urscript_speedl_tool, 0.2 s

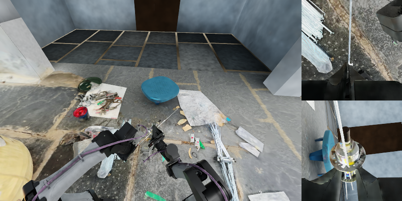R 12 657 406, -64 -12 76, 10 -99 -8, 22. L -127 671 249, 23 94 26, 73 1 -68, 2. Camera 876, 0 71 70, 100 0 0

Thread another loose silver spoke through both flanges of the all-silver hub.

speedl(in_tool([-0.002, 0.003, 0.000, 0.02, -0.01, 0.02]), a=5) # right
rq_move(255) # right
speedl(in_tool([-0.023, 0.001, -0.008, -0.01, 0.16, -0.01]), a=5) # left
rq_move(249) # left
